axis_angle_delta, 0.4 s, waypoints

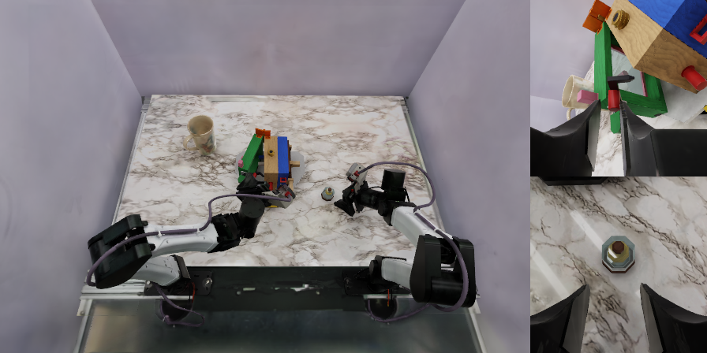R 269 -220 55, 52 69 -51, 80 -61 0, 53. L 275 76 172, 96 -24 -15, -26 -52 -81, 19. Camera -162 46 951, 50 -1 -87, -1 -100 1

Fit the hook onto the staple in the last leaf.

right position: 0.0 0.0 0.0; gripper: 5.4
left position: 0.5 0.6 0.6; rotation: -0.91 0.40 -0.03 9.9; gripper: 2.0
